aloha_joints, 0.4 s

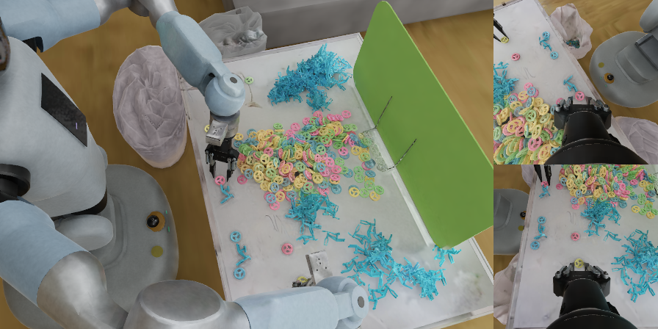R joints -132 -47 57 67 54 9 -49, 525 -340 13, 0 30 -95, 100 1 0, 29. L joints -15 -58 63 -97 -10 31 66, 379 0 13, -14 -25 -96, -87 50 0, 40. Camera 344 -481 1005, 11 45 -89, 97 -23 0
[-0.255, -1.012, 1.092, -1.685, -0.168, 0.539, 1.152, 0.39, -2.307, -0.818, 1.001, 1.171, 0.941, 0.159, -0.863, 0.28]

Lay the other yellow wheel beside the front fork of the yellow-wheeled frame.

[-0.278, -1.001, 1.083, -1.701, -0.180, 0.548, 1.175, 0.40, -2.273, -0.812, 0.999, 1.192, 0.942, 0.143, -0.885, 0.17]
